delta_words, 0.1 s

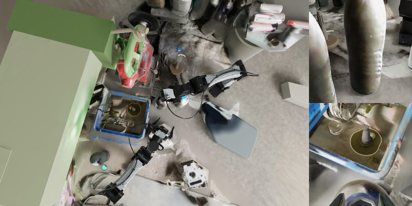R 51 1230 197, -74 64 -19, -26 -1 97, 25. L 68 1293 53, 51 20 83, 85 1 -53, 97. Camera 1502, 0 99 14, 100 0 0

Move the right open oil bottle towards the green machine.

R right 3 up 3 near 3 tipnear 1 tipleft 1 close 25 L right 0 open 1
